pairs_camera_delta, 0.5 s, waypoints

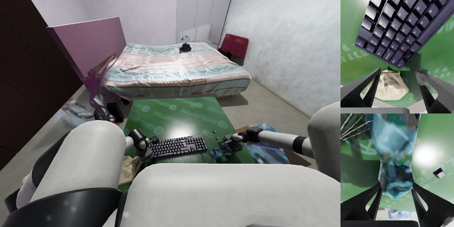R 411 239 713, 2 70 71, -31 -67 67, 65. L -156 270 648, 3 70 72, 70 50 -51, 83. Base. Camera 695, -1 -71 -71

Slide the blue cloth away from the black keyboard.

R: position x=+6 y=-2 z=+1 rotation rx=-0.2 ry=-0.7 rz=+0.0 grip=-3 | L: rotation rx=+0.1 ry=+0.0 rz=+0.0 grip=+1 | base forward=+0 left=+0 turn_left=+0.0
